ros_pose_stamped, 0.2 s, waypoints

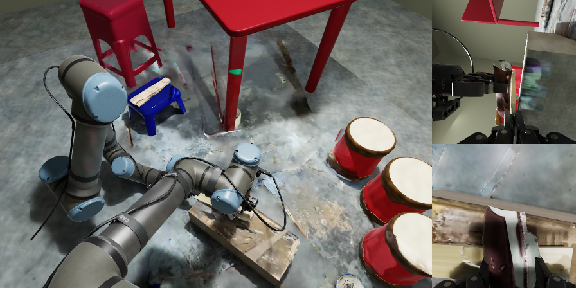R 508 -104 129, -6 -4 -100, 57 -82 0, 51. L 415 27 97, 57 -81 15, -2 -20 -98, 6. Camera 260 -400 1034, 29 51 -81, 87 -49 0
right_pose: {position: {x: 0.5081, y: -0.1039, z: 0.1287}, orientation: {x: 0.955, y: 0.296, z: -0.034, w: 0.011}}
right_gripper: {position: 0.0510}
left_pose: {position: {x: 0.4152, y: 0.0267, z: 0.0969}, orientation: {x: -0.235, y: 0.608, z: -0.737, w: 0.181}}
left_gripper: {position: 0.0056}

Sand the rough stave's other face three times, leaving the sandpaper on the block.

right_pose: {position: {x: 0.5101, y: -0.1060, z: 0.1287}, orientation: {x: 0.955, y: 0.296, z: -0.034, w: 0.011}}
right_gripper: {position: 0.0113}
left_pose: {position: {x: 0.4151, y: 0.0268, z: 0.0969}, orientation: {x: -0.236, y: 0.607, z: -0.737, w: 0.181}}
left_gripper: {position: 0.0004}
